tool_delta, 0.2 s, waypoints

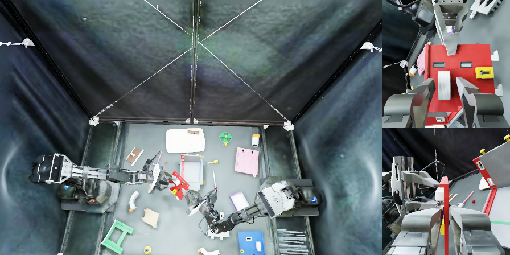R -8 1104 212, -66 8 74, 62 61 49, 6. L -60 1093 246, 88 47 7, -38 78 -50, 29. Camera 1254, 2 90 44, 100 -2 0

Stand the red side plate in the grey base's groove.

R500500500500500500494 L503496500501502500499
